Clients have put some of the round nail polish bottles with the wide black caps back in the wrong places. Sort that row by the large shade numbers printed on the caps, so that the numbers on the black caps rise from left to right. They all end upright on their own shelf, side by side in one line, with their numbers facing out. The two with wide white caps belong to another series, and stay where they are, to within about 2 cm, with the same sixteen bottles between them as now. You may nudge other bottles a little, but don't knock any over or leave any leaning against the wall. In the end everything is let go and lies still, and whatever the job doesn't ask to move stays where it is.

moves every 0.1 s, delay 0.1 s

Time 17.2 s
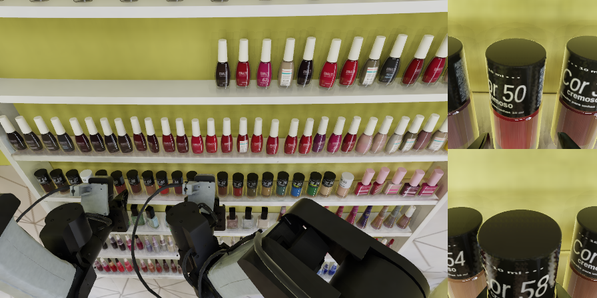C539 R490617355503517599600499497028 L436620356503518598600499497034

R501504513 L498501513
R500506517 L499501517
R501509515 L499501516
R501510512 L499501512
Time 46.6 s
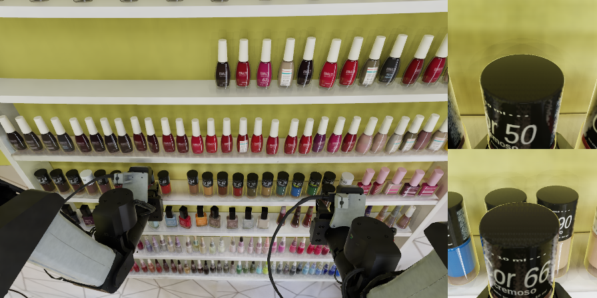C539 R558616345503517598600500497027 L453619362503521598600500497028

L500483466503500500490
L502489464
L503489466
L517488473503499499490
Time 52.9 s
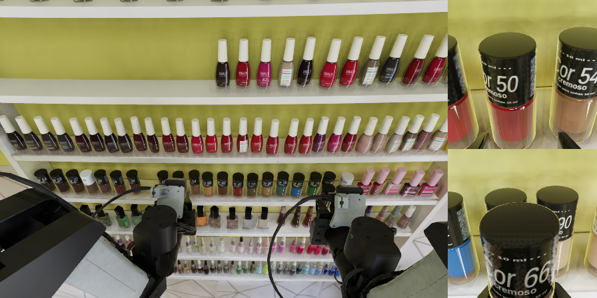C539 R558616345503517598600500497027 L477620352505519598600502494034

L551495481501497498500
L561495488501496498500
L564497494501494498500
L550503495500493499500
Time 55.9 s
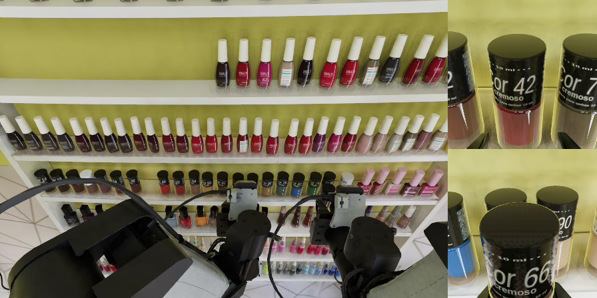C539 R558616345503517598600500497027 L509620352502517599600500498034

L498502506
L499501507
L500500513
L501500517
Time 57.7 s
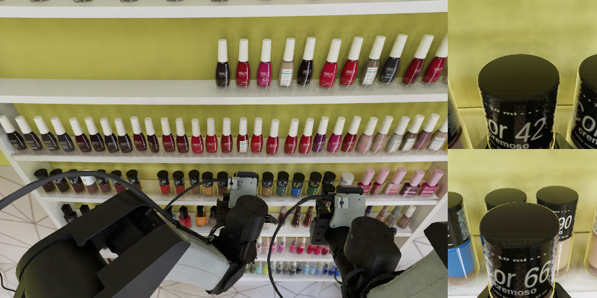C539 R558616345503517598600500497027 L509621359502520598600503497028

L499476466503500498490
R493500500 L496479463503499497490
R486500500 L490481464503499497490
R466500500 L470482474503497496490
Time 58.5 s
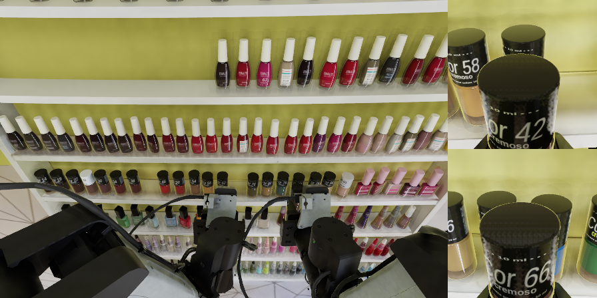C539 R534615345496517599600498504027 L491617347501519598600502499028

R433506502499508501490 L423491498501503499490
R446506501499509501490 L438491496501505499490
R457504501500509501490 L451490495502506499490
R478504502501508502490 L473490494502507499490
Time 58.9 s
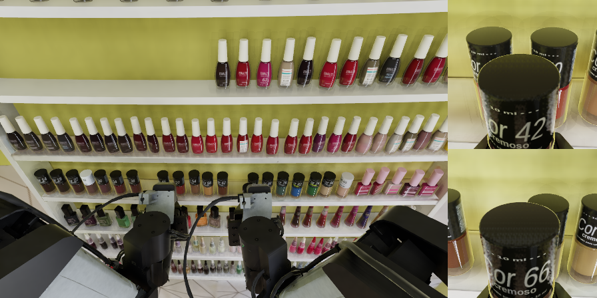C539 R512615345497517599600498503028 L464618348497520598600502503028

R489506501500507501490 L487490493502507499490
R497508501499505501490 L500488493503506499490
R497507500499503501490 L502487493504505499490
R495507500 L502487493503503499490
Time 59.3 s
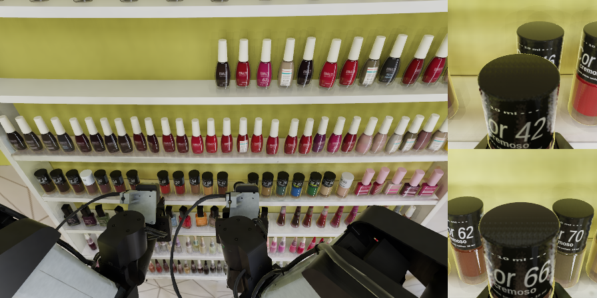C539 R510614346502516599600499499028 L461618349501521598600502498028

R495507500 L500489493503502499490
R494507500 L499489493503501499490
R494507500 L498490493
R495506499 L498491495
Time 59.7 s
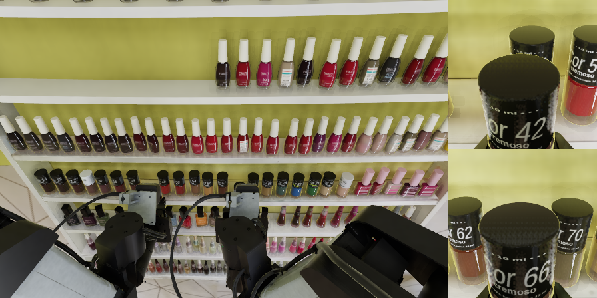C539 R509615346502516599600499498028 L461617347503520598600501497028

R498504499 L499493497
L499497499
L500499499
hold
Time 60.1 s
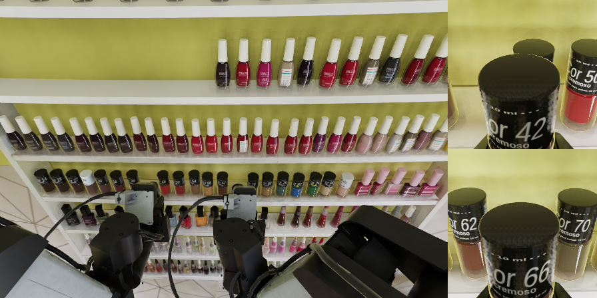C539 R509616345503517599600499497028 L461615347503518598600501497028

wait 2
R500501504 L497500500
R501501508 L495500501
R502503517 L488500501
R503504524 L483500501
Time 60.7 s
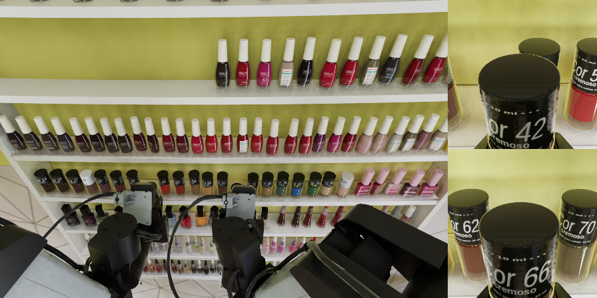C539 R508616347502516599600500498028 L459616347503518598600501497028

R505504524 L484500501
R506503520 L488500501
R504501512 L496500500
R503501507
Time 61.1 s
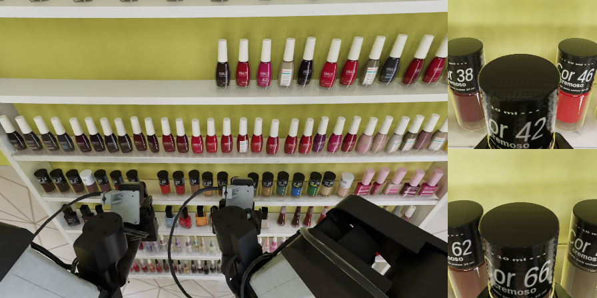C539 R508617353503517599600501497028 L453616347502518598600501498028

R504501505 L502500500
R505501504
R505501504
R506501504
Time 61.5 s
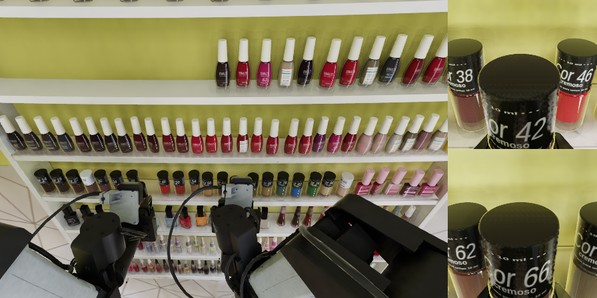C539 R508618353502517599600501498028 L454615347503518598600500497028

R505501506
R502501507
R500503512
R500505517
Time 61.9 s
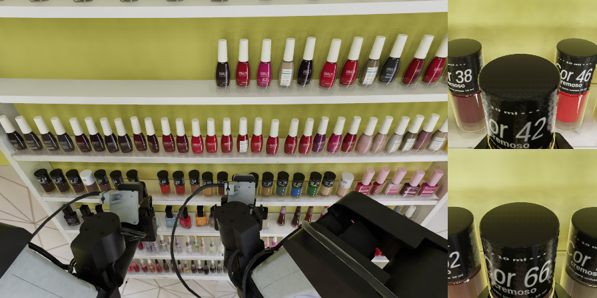C539 R509618356502517599600500498028 L454615347503518598600500497028

R501508516
R501510512
R499508505
R499505502
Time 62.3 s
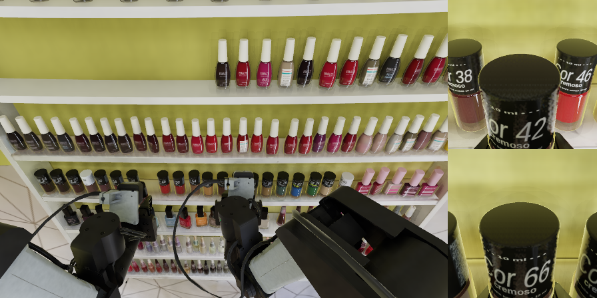C539 R509621360502518598600499498027 L454615347503518598600500497028

hold
hold
R500502500500500499514
R500501500500500499505
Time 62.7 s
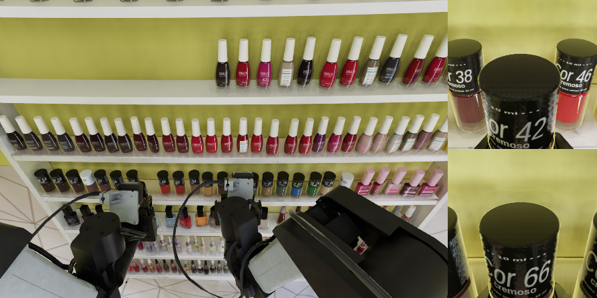C539 R509621360502517598600499498031 L454615347503518598600500497028

hold
hold
hold
hold
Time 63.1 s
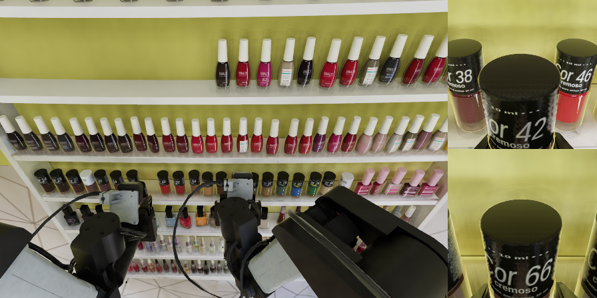C539 R509622360502517598600499498033 L454615347503518598600500497028

hold
R500498499
R499496497
R499493489
R499489482
R500489472
R499485464
R504484466502500502500
R512486470502501502500
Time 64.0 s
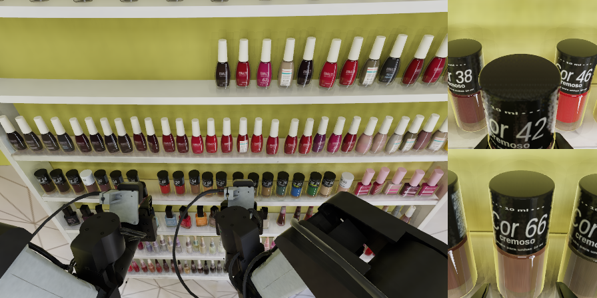C539 R510622352502519598600497499033 L454615347503518598600500497028

R530491480502502502500
R543493487502502502500
R544495493
R540495496
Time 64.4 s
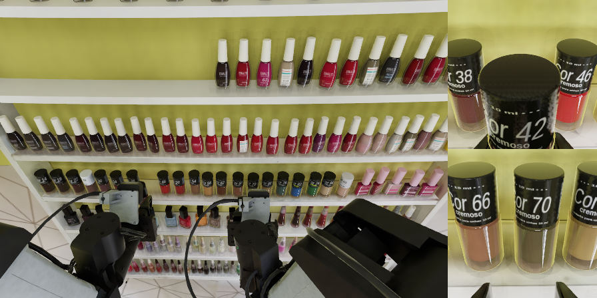C539 R522622348505518598600498495033 L454615347503518598600500497028

R520493495501497501500
R506491494501496501500
R499490494501496501500
R499489495
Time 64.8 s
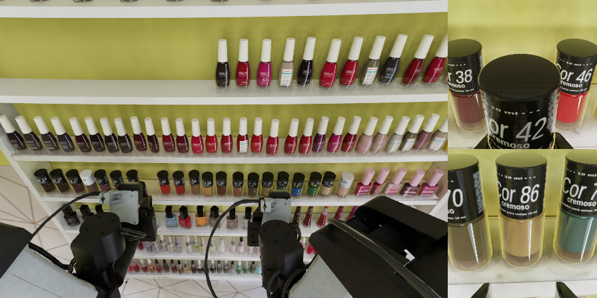C539 R526623348503518598600498497033 L454615347503518598600500497028

R501490495
R502491495
R502492496
R501496498
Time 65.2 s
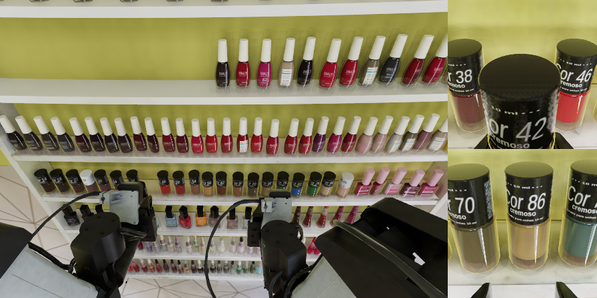C539 R526621347502517599600499498033 L454615347503518598600500497028

hold
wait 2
R501501503 L500501504
R502501507 L499501507
R503502516 L499502516
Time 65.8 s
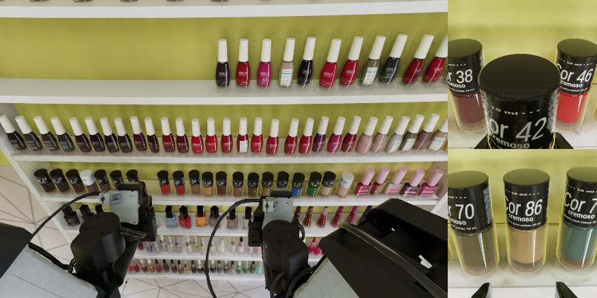C539 R527620347502517599600499498032 L453616347503518598600500497028

R502502524 L501502525
R498503525 L503499526
R496509520 L505498521
R495513511497499499500 L504498514
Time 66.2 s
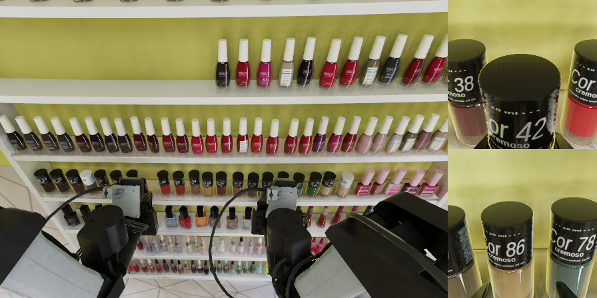C539 R529618353503515599600500497032 L452617353502519598600500498028

R496512507 L504497510
R497510506 L503497507
R497509506 L504497507
R497509506 L504497507
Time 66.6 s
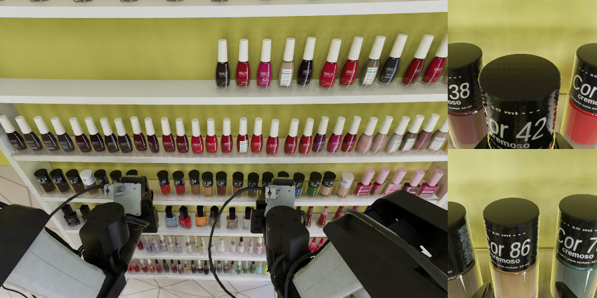C539 R528619354503516599600500497032 L452618354502519598600500498028

R498509504 L504497507
R499506504 L503497508
R500503506 L502499509
R500500512 L501503513
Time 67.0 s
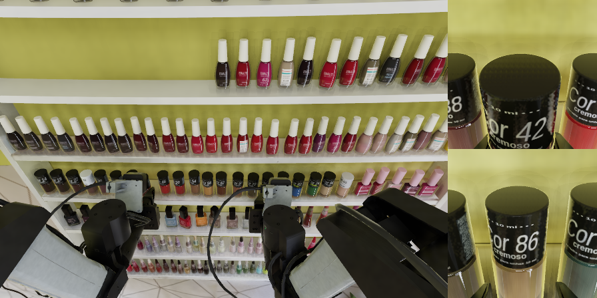C539 R528621355502517598600499498032 L453617356503518598600500497028

R500500517 L501506517
R500500516 L501509516
R499500512 L501509512
R499501506500499500487 L500507506
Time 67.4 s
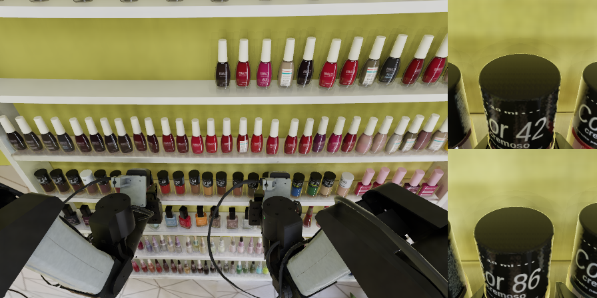C539 R528621361503517598600500497032 L454620361503519598600500497028

R499501502500499500487 L500503503
R499500501500500499492 L500501502
R499499501500500499492
R499492500500500499492 L500501501500500500514
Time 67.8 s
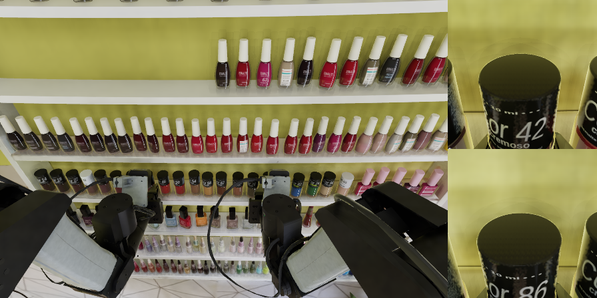C539 R528621361502517598600500498028 L454620361503518598600500497028

R499484499 L500501501500500500505
R499480492 L500499499
R498476486 L500497497
R498477475503500501490 L500493490
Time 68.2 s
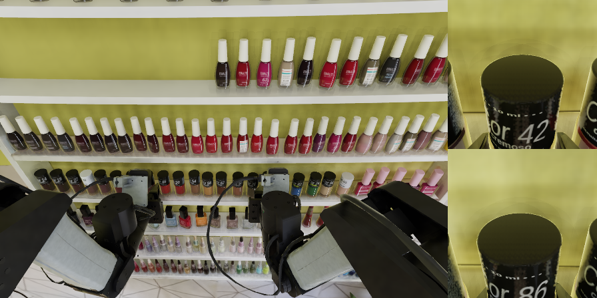C539 R528620360503520598600498498028 L454620362503518598600500497033

R499480468503500502490 L500490482
R499485465503500501490 L500490471
R500486466504501502490 L501489465
R514486472504501502490 L511491467
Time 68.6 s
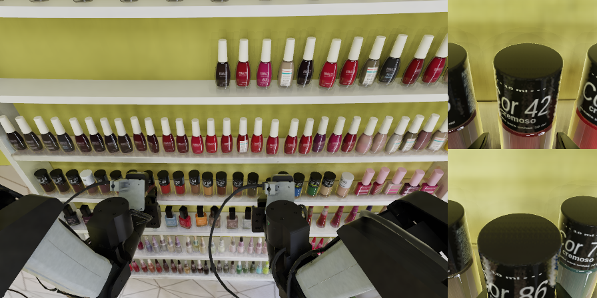C539 R529618351502520598600497499028 L452620356503519598600501497033

R527487478503501502490 L523493471
R548487486503501502490 L543494478
R565488492503500502490 L554494484501497499500
R573489494503499501490 L564494489501495498500
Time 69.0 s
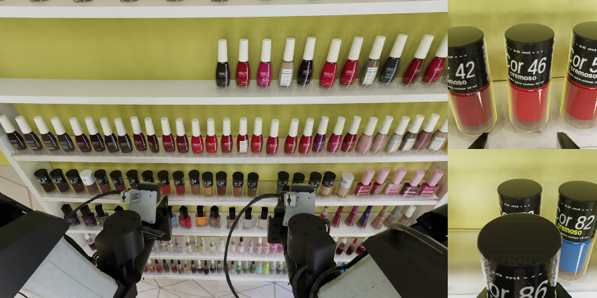C539 R545618347506520598600499494028 L467620348508520598600503491033

R569490494503495500490 L567492496502493498500
R565490494503493500490 L568496497502492498500
R563490494503491500490 L566501496501491498500
R561490494503490500490 L565502496500491498500
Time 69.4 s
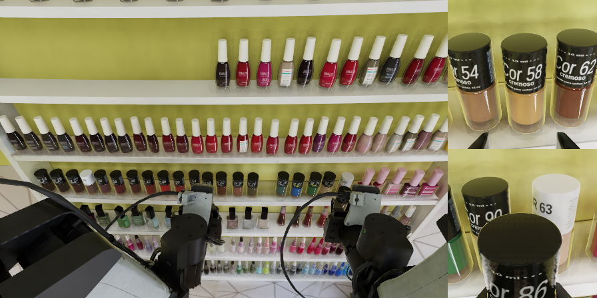C539 R575618345512520597599500488028 L495618347510518598599503489033

R559490496504489500490 L566500496501491498500
R552489500504489499490 L568498496501492497500
R544493502503489499490 L569499495502493498500
R526497501502490499490 L569499495502493497500
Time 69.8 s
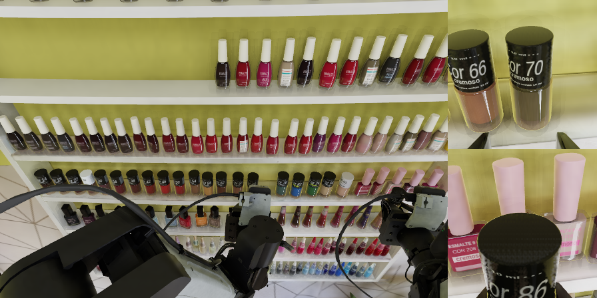C539 R600617343510519598599502489028 L522619347508519598600503491033

R514497502502491499490 L570500494501493498500
R500497502501492499490 L564500494501494498500
R496497502501494499490 L559498494502494496500
R495496502501496499490 L541499495502495497500
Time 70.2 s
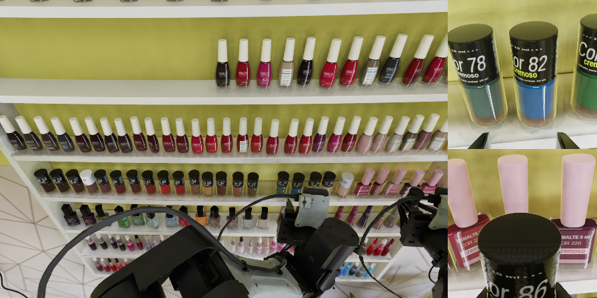C539 R604617343504518598600502495028 L548619346507519598600504493033

R497496502 L527501496502495497500
R498496502 L511502496501495498500
R499495502 L503503496501496499500
R499496501 L498503496500497499500
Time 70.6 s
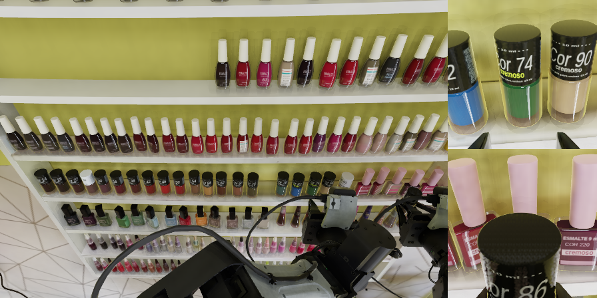C539 R604617344503518598600501497028 L555619346505518598600502494033

R499497501 L498503496
R500498500 L499503496
R500498500 L499503495
R500498500 L499502496
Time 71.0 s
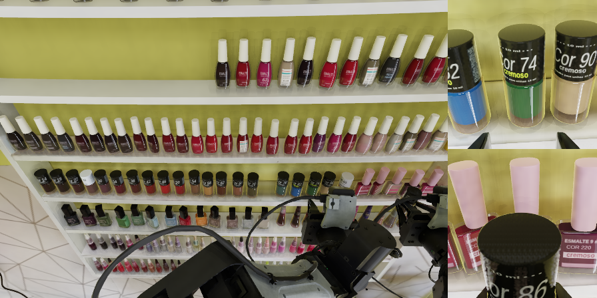C539 R604617344502518598600501497028 L554619346504518598600502496033

R500498500 L500502497
R500498500 L501502497
R500498500 L501502498
R500498500
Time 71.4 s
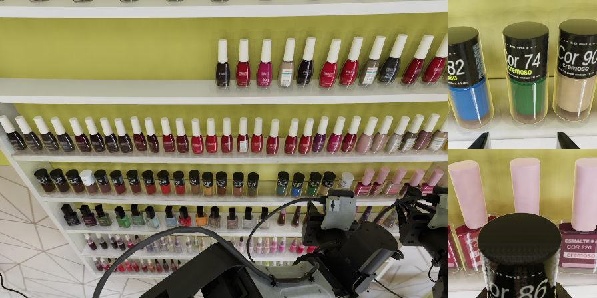C539 R604617344502518598600501497028 L554619345503517598600501497033

R500498500
hold
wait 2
L501501504
L501501508
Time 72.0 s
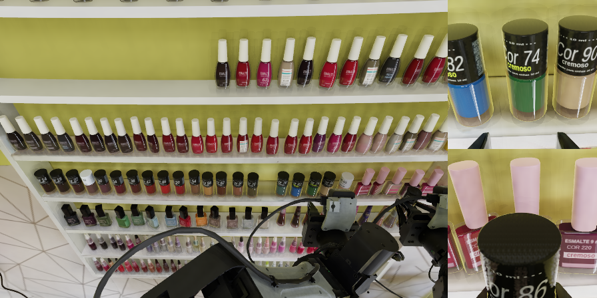C539 R604617344502518598600501497028 L555619345503518598600502497033

L501502517
L502502523
L500501524
L497501522
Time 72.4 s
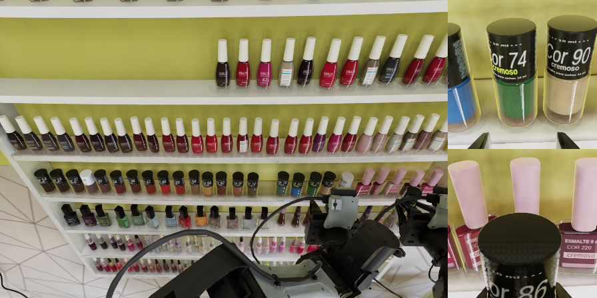C539 R604617344502518598600501497028 L556620349503517598600500497033

L498500515
L500499509
L501499505
L501499505
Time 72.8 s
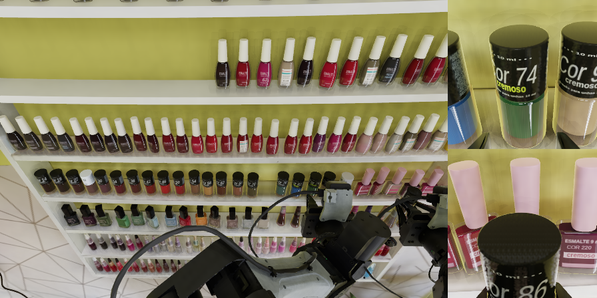C539 R604616344502518598600501497028 L556621351502517598600500497033

L500499505
L500499505
L499499507
L499499509
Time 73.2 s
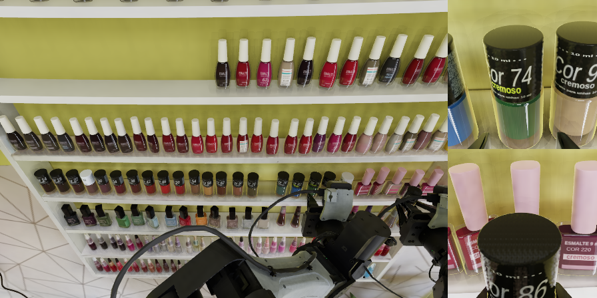C539 R604616344502517598600501497028 L556620352504518598600501496033

L499500514
L500501518
L500502516
L500501513
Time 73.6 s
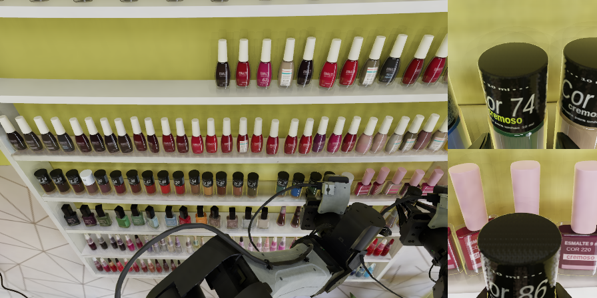C539 R604616344502517598600501497028 L556620357503518598600501497033

L501500506500500501488
L501499502500500500488
L501500500500500500492
L501500500500500500493
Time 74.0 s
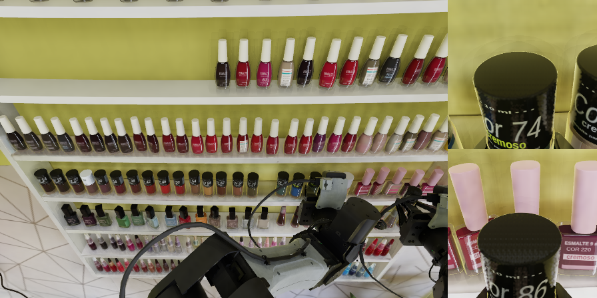C539 R604616344502517598600501497028 L556621359503518598600502497028

L501500500500500500493
L500498500
L500497500
L501490499
L501482498
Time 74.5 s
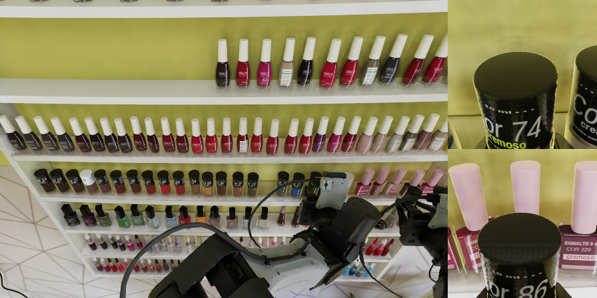C539 R604616344502517598600501497028 L556621359503518598600502497028

L501478492
L502474486
L500475476
L498475467502499498490
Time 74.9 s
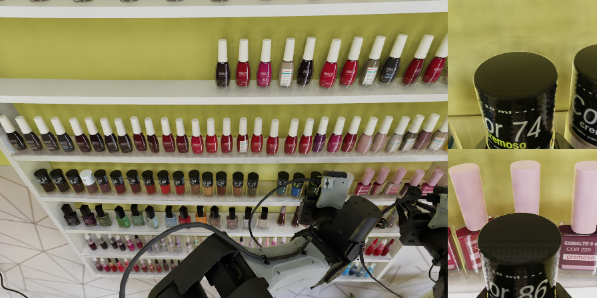C539 R604616344502517598600501497028 L555621358502520598600505497028

L498475461502499497490
L497475461503499496490
L481477470503499495490
L465478480503498495490
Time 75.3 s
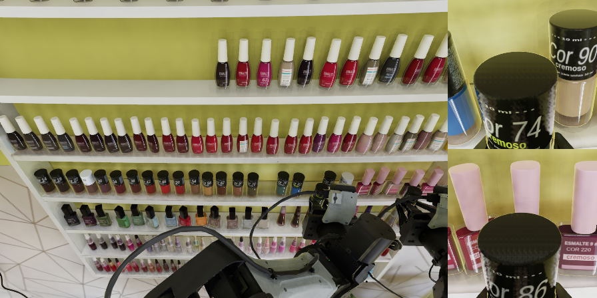C539 R604616344502517598600501497028 L556621346505520598600506494028

L446476489502497495490
L432474498503497495490
L435474503503497495490
L444478504502499497490
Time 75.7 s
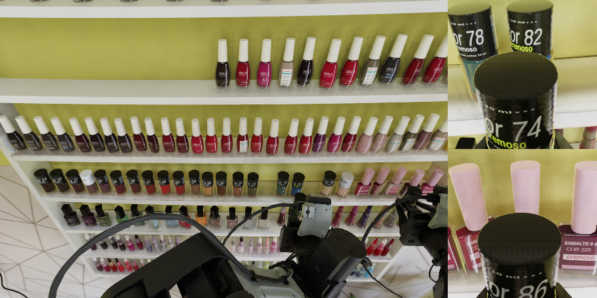C539 R604616344502517598600501497028 L536621345502518598600504497028

L467482499
L484482496
L494480495502502497490
L496478496502501496490
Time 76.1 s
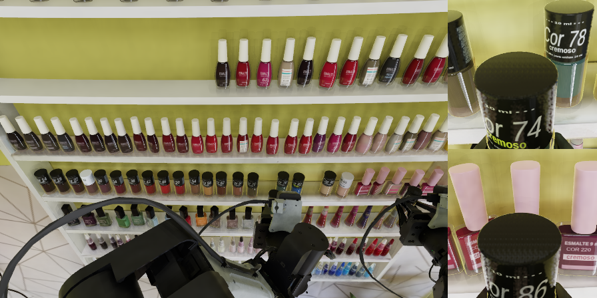C539 R604616344502517598600501497028 L529622345502520598600505497028

L496477496502500496490
L496477496502500496490
L496477496502500496490
L496478496503500496490
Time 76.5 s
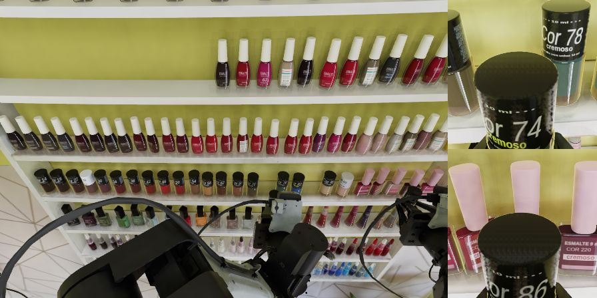C539 R604616344502517598600501497028 L529621345503520598600505496028

L497480497502500497490
L498488498
L499495499
hold
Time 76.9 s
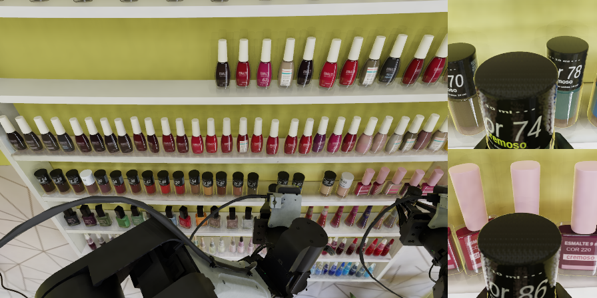C539 R604616344502517598600501497028 L528615345503517598600501496028

L499503499
L499502499
hold
hold
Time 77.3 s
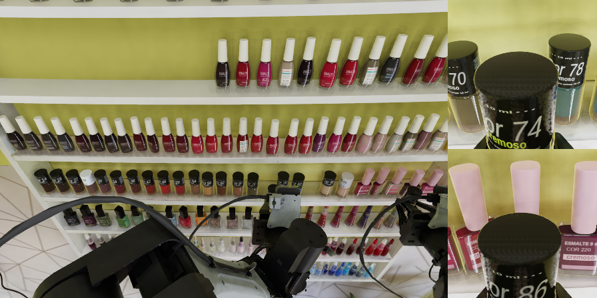C539 R604616344502517598600501497028 L528616344503518598600502496028

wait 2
L500500504
L499501508
L498502518
L498504527
L499504528
L504508524
